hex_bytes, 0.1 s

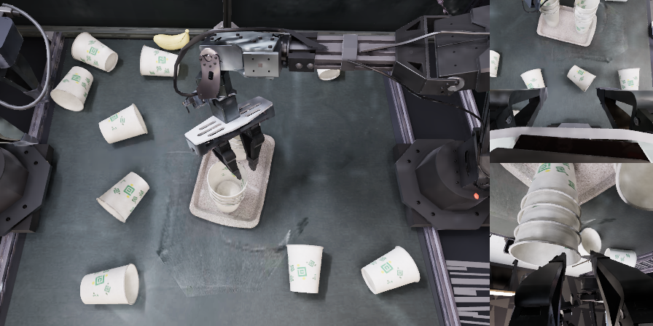R 25 567 233, 22 86 -47, 82 9 56, 25. L -277 432 252, 48 88 1, 4 -1 -100, 63. Camera 711, 4 92 40, 100 -5 0

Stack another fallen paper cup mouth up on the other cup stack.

7898117908227F880698C800800800800800800000
